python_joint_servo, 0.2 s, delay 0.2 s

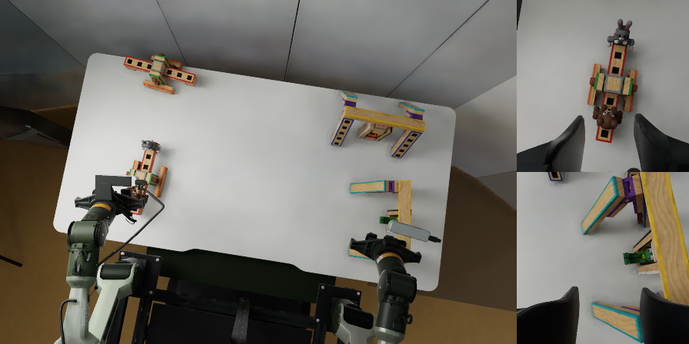R joints -7 54 -38 -2 51 -5, 220 -335 236, 43 -5 -90, -3 -100 5, 43. L joints 8 52 -38 0 52 0, 216 341 227, 45 10 -89, 16 -99 -3, 41. Camera 210 -23 1295, 11 2 -99, 18 -98 0
right.servo_j([-0.122, 0.939, -0.663, -0.026, 0.894, -0.085])
right.gripper.move(0.043)
left.servo_j([0.137, 0.914, -0.664, 0.004, 0.907, -0.001])
left.gripper.move(0.041)

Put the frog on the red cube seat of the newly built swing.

right.servo_j([-0.145, 0.904, -0.661, 0.002, 0.905, -0.004])
right.gripper.move(0.044)
left.gripper.move(0.042)
